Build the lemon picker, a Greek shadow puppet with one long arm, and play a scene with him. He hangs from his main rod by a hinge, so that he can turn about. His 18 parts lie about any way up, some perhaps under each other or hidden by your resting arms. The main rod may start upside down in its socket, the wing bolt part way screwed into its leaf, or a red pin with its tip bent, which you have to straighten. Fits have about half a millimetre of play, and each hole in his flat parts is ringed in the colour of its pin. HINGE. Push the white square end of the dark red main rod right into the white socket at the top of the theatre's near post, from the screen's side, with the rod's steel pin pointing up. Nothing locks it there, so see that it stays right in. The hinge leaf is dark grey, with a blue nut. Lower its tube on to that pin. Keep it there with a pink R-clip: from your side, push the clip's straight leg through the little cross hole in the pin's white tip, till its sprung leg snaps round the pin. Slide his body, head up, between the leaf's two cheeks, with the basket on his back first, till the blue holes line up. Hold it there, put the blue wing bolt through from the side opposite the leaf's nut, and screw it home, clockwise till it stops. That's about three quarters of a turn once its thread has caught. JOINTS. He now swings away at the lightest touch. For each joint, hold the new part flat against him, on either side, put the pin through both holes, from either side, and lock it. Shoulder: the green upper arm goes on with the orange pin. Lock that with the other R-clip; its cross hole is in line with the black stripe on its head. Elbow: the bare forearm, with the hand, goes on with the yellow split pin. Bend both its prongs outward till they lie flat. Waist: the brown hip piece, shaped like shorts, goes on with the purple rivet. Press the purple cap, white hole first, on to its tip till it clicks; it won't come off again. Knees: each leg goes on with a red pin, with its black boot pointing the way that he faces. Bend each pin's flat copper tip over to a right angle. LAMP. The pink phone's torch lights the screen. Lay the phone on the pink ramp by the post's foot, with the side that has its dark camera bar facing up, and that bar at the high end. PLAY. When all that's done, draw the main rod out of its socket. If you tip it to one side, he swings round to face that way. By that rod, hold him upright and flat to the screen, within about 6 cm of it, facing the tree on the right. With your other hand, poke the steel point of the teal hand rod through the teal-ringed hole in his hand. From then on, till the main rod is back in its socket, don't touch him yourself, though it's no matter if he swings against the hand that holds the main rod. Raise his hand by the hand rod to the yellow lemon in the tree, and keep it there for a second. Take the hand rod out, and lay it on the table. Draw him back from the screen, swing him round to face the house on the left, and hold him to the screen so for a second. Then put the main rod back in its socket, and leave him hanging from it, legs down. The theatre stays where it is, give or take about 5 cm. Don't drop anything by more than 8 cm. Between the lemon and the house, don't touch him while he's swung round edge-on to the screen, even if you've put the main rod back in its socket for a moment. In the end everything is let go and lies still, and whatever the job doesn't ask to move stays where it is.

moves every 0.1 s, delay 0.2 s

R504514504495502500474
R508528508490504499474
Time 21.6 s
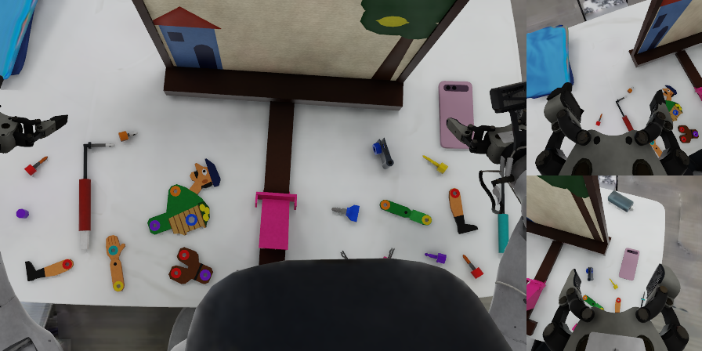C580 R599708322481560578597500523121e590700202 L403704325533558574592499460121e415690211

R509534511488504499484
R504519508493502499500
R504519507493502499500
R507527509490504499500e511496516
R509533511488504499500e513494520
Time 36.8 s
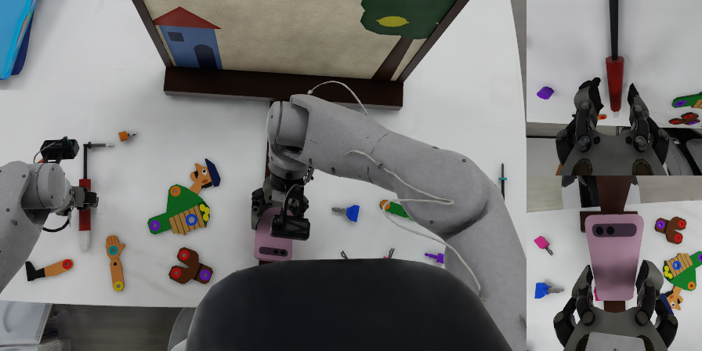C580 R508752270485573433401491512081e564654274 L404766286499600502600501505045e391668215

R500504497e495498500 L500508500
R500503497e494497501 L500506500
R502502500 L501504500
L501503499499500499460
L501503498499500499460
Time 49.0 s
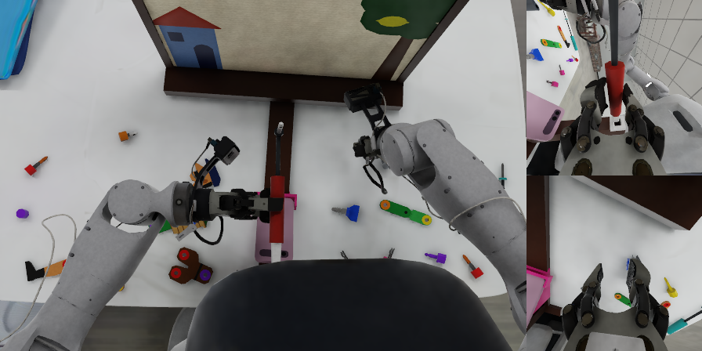C580 R558756316486596524594506532043e612681238 L512707279600492500492400500025e416690210

R530502500500505495500
R519498504501503497500
R512497504501502498500
R507498502
R504499501
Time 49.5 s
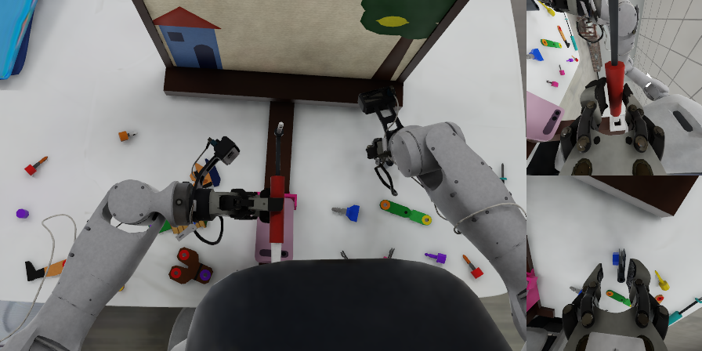C580 R566758315492597523596501528043e613682235 L512707279600492500492400500025e416690210

R502500501
R501499501
hold
hold
hold
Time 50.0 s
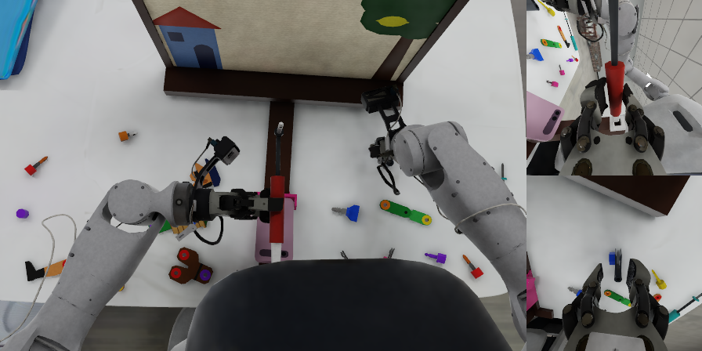C580 R568757315493597524596500527043e613682234 L512707279600492500492400500025e416690210

R500511501 L500499498500501499490
R500522501499500500500 L500497497500503497490
R499524499 L501498496499503497490
R498519498 L501499497499502497490
R499511499 L501500494
R499507499 L500501494
R499503500500500500460 L500501492e493496498
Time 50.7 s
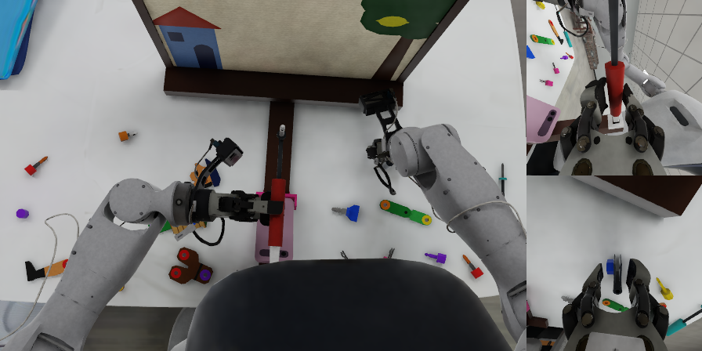C580 R568765316493597523596500527043e610684235 L512706277599488497488401500025e416691211

R499502499500500500460 L499501493e492496499
R499501500500500500471 L499501490
R499501500500500500474 L500500488
R499501500500500500474 L500501487
R500501499500500500474 L499501488
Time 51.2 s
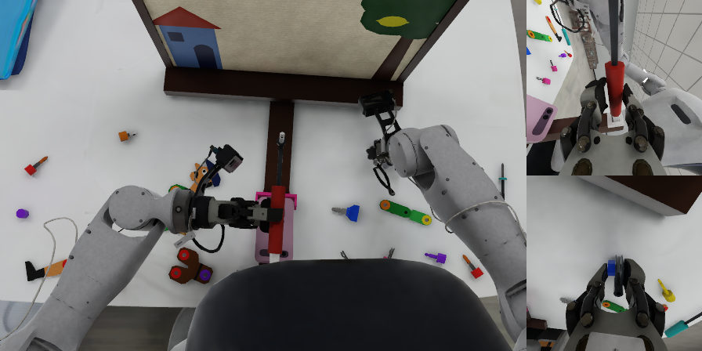C580 R568766316493597523596500526026e610684235 L512706274599487497487401500025e414689209

L499501492
L499501493
L499501493
L499501494
L499501496
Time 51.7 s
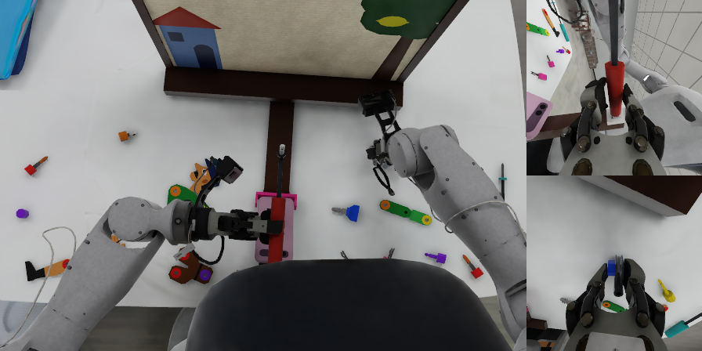C580 R568766316493597523596500526026e610684235 L512706269599487496487401501025e412688206

L499501496
L499500495
L499500495
L499500497
L500500497
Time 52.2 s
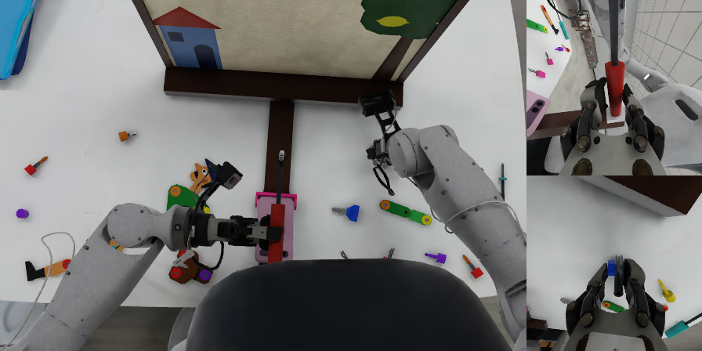C580 R568766316493597523596500526026e610684235 L511706267599488497488401501025e412688204

L500500497
L500500497
L500500497
L500500497
L500500497
L500500497
L500501497
L500500497
L500501497
L500501497
L500501497
R500486500 L500501497
R500472500 L500501498
R500455506500500498490 L500501498
R501445510500501495490 L500501498
R500439512500501494490 L500500498
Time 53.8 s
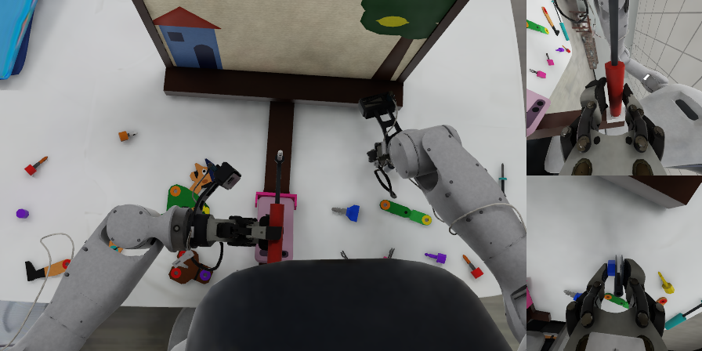C580 R568761313494598519596500527026e612682235 L511706267599488497488401500025e411688204

R499439510498500494490 L500500497
R499438511498500494490e512459535 L500501497
R498438511499501494490e519432543 L500501498
R502436512499502491490 L501500498
R501434514500502490490 L501500497
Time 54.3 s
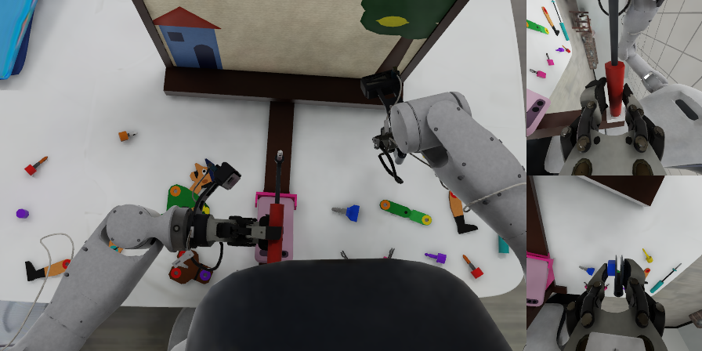C580 R567735313504599511597494525026e615669246 L511706267599487497488401500025e411688204

R496434514500502491490 L500501498
R493435513500502492490 L500500498
R485440507504501497490 L501500497
R476445501508500502490 L501501497
R464456492510500509490 L500500498
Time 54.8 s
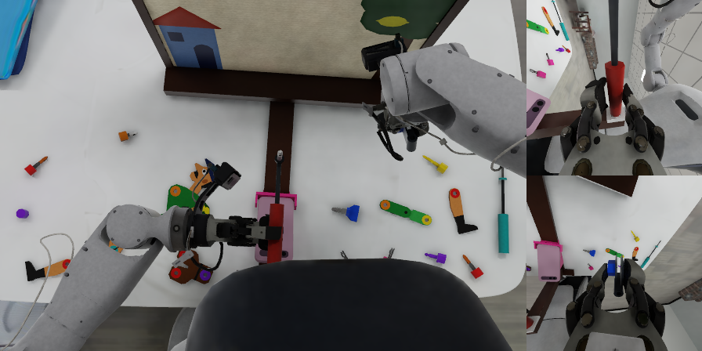C580 R564707313517599503596483521026e615634263 L511706267599487497487401500025e411688204

R458464488513500512490 L500500498
R466475490510500510490e505489495 L501501498
R477485494506500506490e500477497 L501501497
R486488500506500503490 L500501498
R490487501506500501490e491456495 L500500498
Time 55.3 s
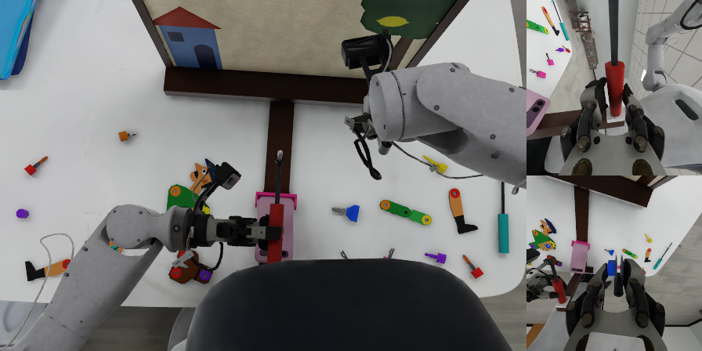C580 R547692308502599516598495517026e616623261 L511706267599487497487401500025e411688204

R492488501505500501490 L500500497
R493490502505500501490 L501501497
R492492500504500501490 L501501498
R492492500503499501490 L501500498
R492492501503499501490 L500501498
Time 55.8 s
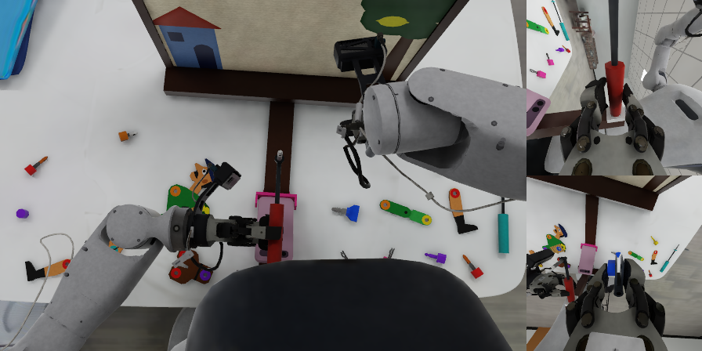C580 R543689307498598521599499515026e613609260 L511706267599488497488401500025e411688204

R492493500503500502490 L500501498
R495494501503500501490 L501501497
R498495502 L501500497
R498495502 L500500498
R498495502 L501500498
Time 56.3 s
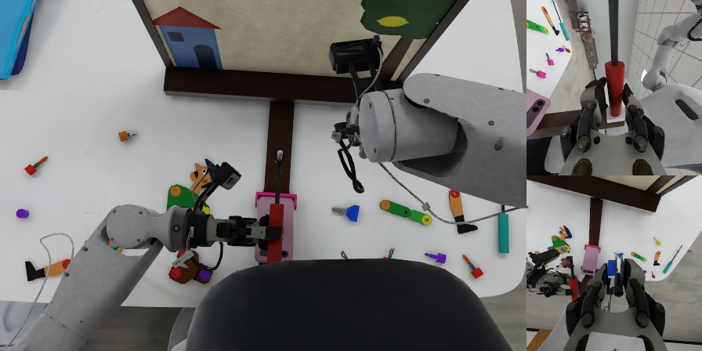C580 R540688306496597523599501514026e612606259 L511706267599487497487401500025e411688204

R498495502 L501501497
R498497501 L501500498
R499498501 L500500498
L500501497
L501501497
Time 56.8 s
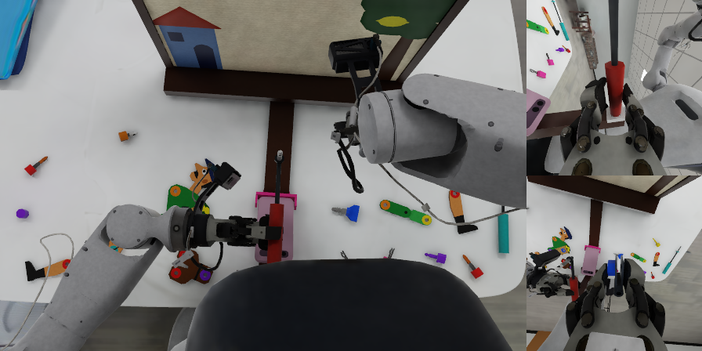C580 R540687307496597525599500514026e611605259 L511706267599487497488401500025e411688204

L501500498
L501500498
L501501498
L500500498
R485500500 L500501498
R470500500 L501501497
R466499502 L501500497
R466499503e460480511 L501500498
R465500503e459483510 L501500498
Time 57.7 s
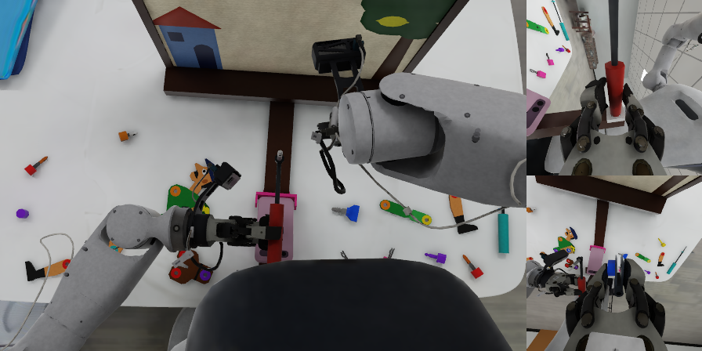C580 R532687306495597524599501514026e605601262 L511706267599487497487401500025e411688204

R468500503501500498490 L501500498
R480500502 L500500498
R483501500 L500501498
R483501501e477489500 L501501497
R483501501e476487498 L501500497
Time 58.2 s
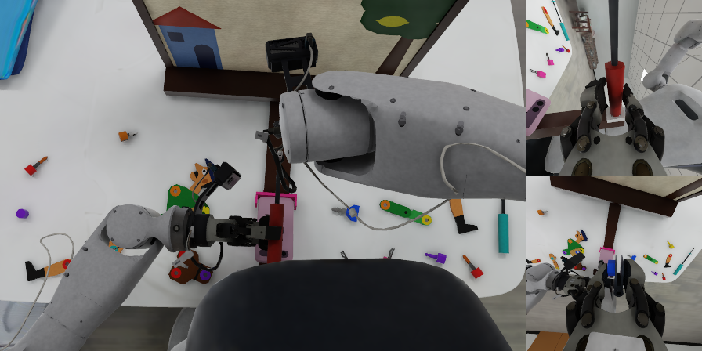C580 R517686307497597525599500514026e589595266 L511706267599487497487401500025e411688204

R488499503 L501500498
R491499502 L501500498
R492500501500501500490 L501500498
R492500501e482487494 L500500498
R492501501e479483491 L500501498
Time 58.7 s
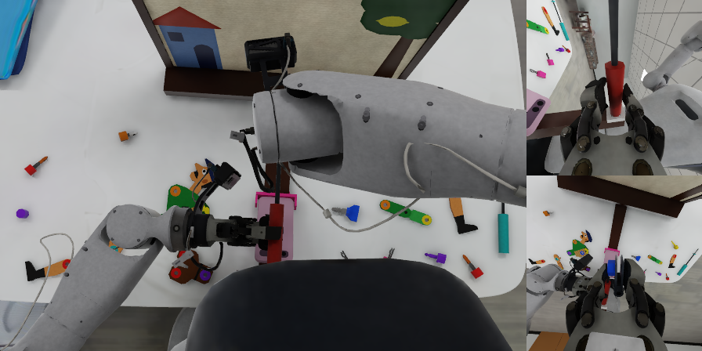C580 R511686307497597525599500514026e580592266 L511706267599487497488401500025e411688204

R496498504 L501501497
R495499503 L501500497
R497500502e490493496 L501500498
Re492493495 L501500498
R502499502 L501500498
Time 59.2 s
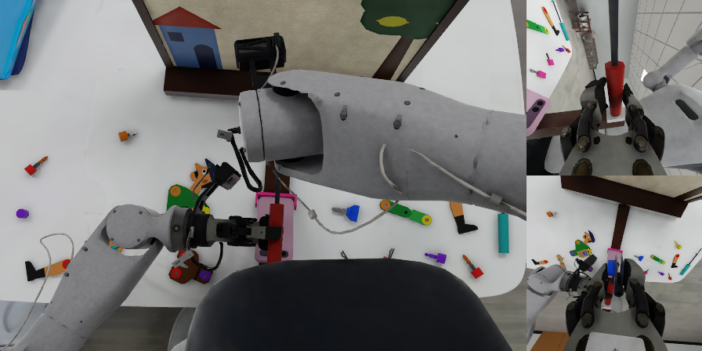C580 R507687306496597524599500514026e574588264 L511706267599487497488401500025e411688204

R500500501 L500500498
L500501498
L501501497
L501500497
L501500498
L501500498
L501500498
L500500498
L500500498
L501501497
R499502500 L501501497
R498504500500499501490 L501500498
R499506500 L501500498
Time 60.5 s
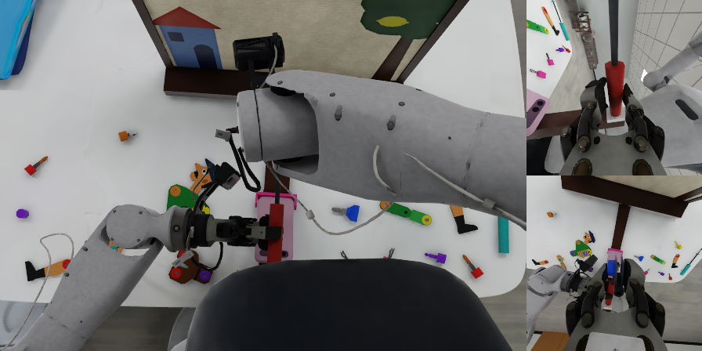C580 R507687307497597525599500513026e572586262 L511706267599487497488401500025e411688204

R500506500e487490492 L500501498
R501508499e483487490 L500501498
R501507500 L501500497
R501510500 L501500498
R501513499 L501500498
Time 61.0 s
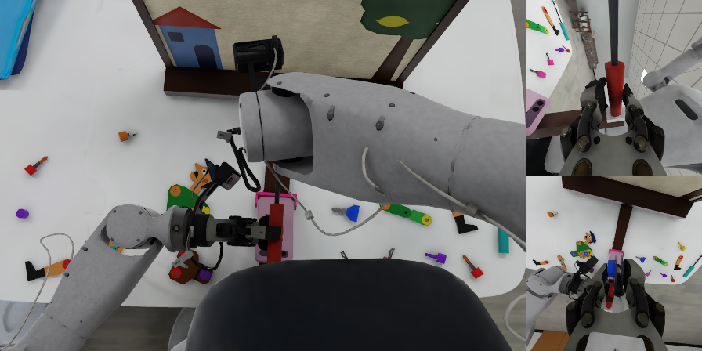C580 R506690307495597524599501514026e568585261 L511706267599487497487401500025e411688204

R501515499e489500499 L501500498
R500515499e487499499 L501500498
R501513500 L501500498
R501512499 L501500498
R501508499 L501500498
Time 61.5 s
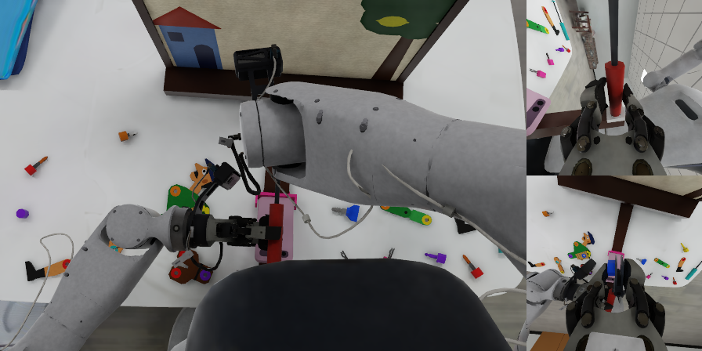C580 R506696307496597525599501514026e564586262 L511706267599488497488401501025e411688204

R500506499 L501500498
R500506499e494500499 L501500498
R503505500500506500490e494499499 L501500498
R505502500500513500490 L501500498
R506500500500517500490 L501500498
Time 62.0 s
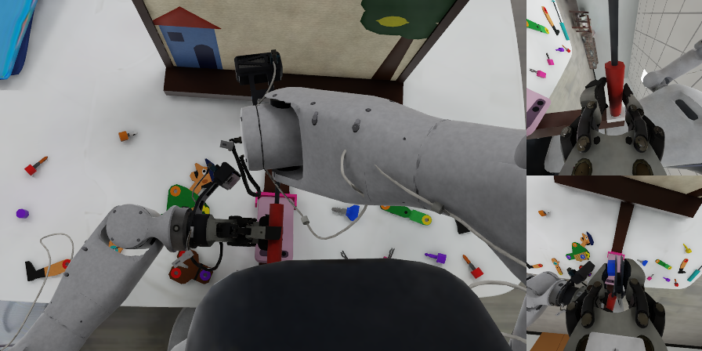C580 R506700307496597525599501512026e563587263 L511706267599488497488401501025e411688204

R507500500500518499490 L501500498
R504500500500510499490e493498497 L501500498
Re494497497 L500500498
L500500498
L501500498
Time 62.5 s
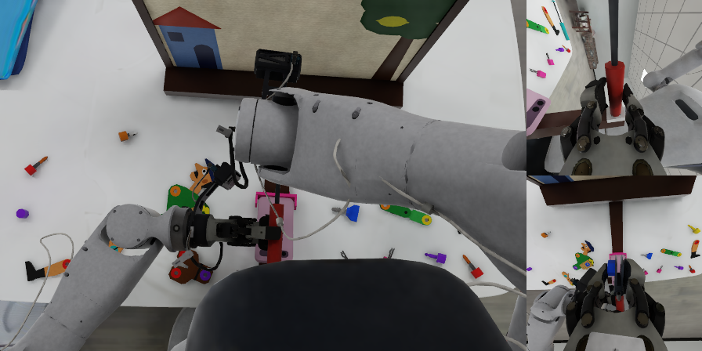C580 R509701307503597525599500488026e561588263 L511706267599488497488401500025e411688204

L501500498
L501500498
L500500498
L500500498
L501500498
L501500498
L501500498
L500500498
L500500498
R500500500500500500516 L501500498
R500500500500500500516 L501500498
R500500500500500500513 L501500498
L500500498
L500500498
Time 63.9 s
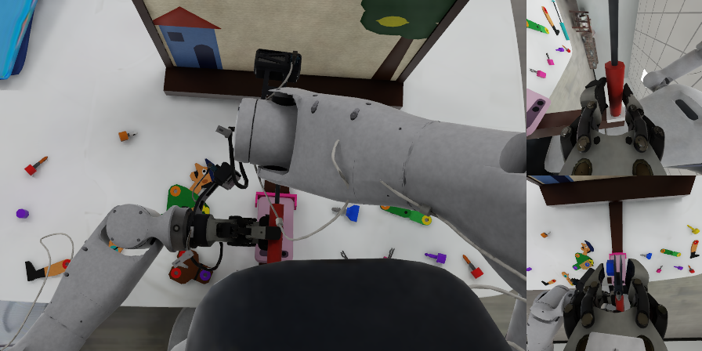C580 R509700307503597525599500488038e560587262 L511706267599488497488401500025e411688204

L501500498
L501500498
R499488496 L501500498
R499476493 L500500498
R502467489499498501500 L500500498
R507464484498496500500e506471472 L501500498
R515473479496494499500e507472471 L501500498
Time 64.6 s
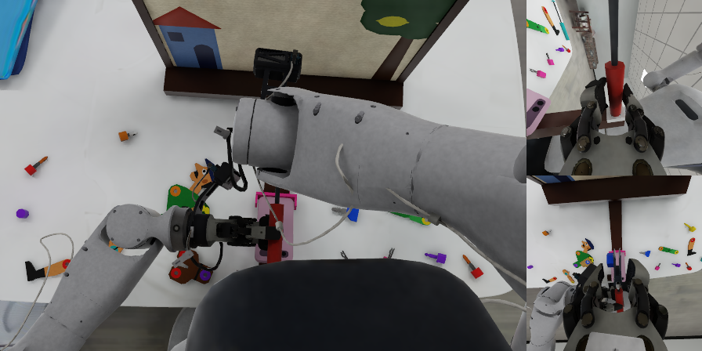C580 R509695305503597524599500489040e562583259 L511706267599488497488401500025e411688204

R522484478496492498500 L501500498
R525490475494492499500 L500500498
R514493485496495500500 L500500498
R513504487497496500500e501493490 L501500498
R517514481495493499500e501495493 L501500498
